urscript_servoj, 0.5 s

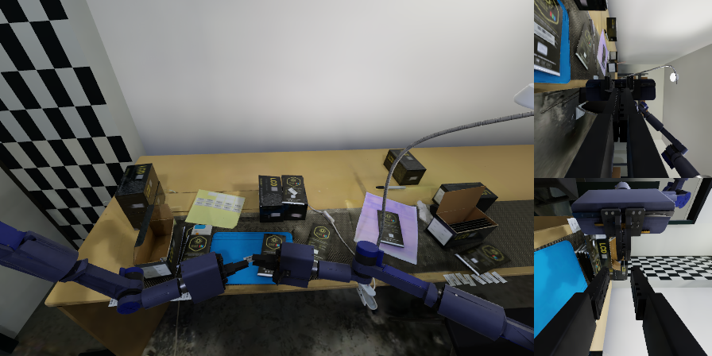R joints -30 69 18 -74 -20 -33 -25, 520 27 154, 14 99 0, 1 0 100, 19. L joints -15 67 63 -92 90 64 95, 504 65 157, 37 -93 0, -1 0 100, 1. Base. Camera 170 0 744, 77 0 -64, 1 -100 1
servoj([-0.5275, 1.2004, 0.3095, -1.2940, -0.3516, -0.5819, -0.4327]) # right
rq_move(194) # right
servoj([-0.2565, 1.1770, 1.0987, -1.6136, 1.5631, 1.1164, 1.6601]) # left
rq_move(253) # left
set_base([0.000, 0.000, 0.0000])

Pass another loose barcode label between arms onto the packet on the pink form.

servoj([-0.5275, 1.2066, 0.3108, -1.2893, -0.3550, -0.5828, -0.4391]) # right
rq_move(255) # right
servoj([-0.2562, 1.1770, 1.1013, -1.6137, 1.5632, 1.1155, 1.6601]) # left
rq_move(187) # left
set_base([0.000, 0.000, -0.0002])
